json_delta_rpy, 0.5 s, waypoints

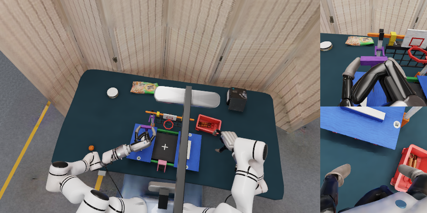R 374 -268 163, 9 40 -91, 97 17 17, 77, tips 13 81 138, 5 147 152, -8 77 94, -25 82 78, -43 75 77. L 394 121 217, 94 -7 -33, -5 -100 6, 55, tips 23 88 127, 44 133 144, 34 76 79, 51 74 70, 61 80 51. Camera 14 26 1205, 46 3 -89, 10 -99 2

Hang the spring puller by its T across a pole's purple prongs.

{"right": {"position": {"x": 0.9, "y": -0.6, "z": 0.9}, "rotation": {"roll": -0.1, "pitch": -0.1, "yaw": 0.0}, "grip": 0.78, "thumb": {"thumb_x": 0.0, "thumb_y": 1.6, "thumb_z": -1.4}, "index": {"index_x": 0.0, "index_y": -0.2, "index_z": 0.0}}, "left": {"position": {"x": 13.7, "y": -16.7, "z": -2.0}, "rotation": {"roll": 2.5, "pitch": -3.3, "yaw": -1.4}, "grip": 0.08, "thumb": {"thumb_x": 0.0, "thumb_y": -0.1, "thumb_z": 0.1}, "index": {"index_x": 0.0, "index_y": -0.2, "index_z": 0.0}}}
